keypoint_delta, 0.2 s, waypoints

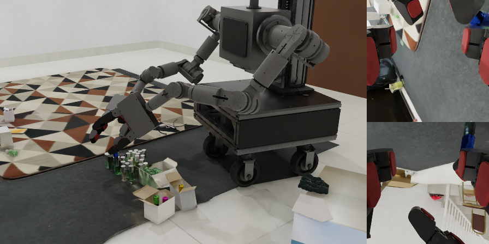R -373 755 1794, -36 49 -79, 93 10 -37, 106. L -361 715 1747, -72 61 33, 52 79 -32, 106. Camera 947, 0 34 94, 100 0 0

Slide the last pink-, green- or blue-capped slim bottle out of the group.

R497499491500498500500497499 L496500491498496507503501501
